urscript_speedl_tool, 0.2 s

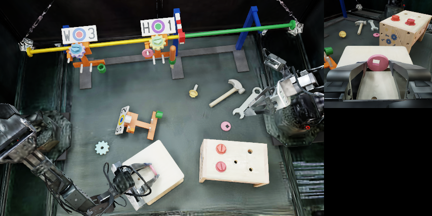R 245 742 295, -77 63 -13, -45 -67 -59, 64. L -47 872 135, 80 30 52, 55 -2 -83, 37. Camera 1003, -2 93 37, 100 2 0

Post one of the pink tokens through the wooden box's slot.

speedl(in_tool([0.000, 0.000, 0.000, 0.00, 0.00, 0.00]), a=5) # right
rq_move(0) # right
speedl(in_tool([-0.005, -0.002, 0.006, 0.01, -0.01, -0.01]), a=5) # left
rq_move(255) # left
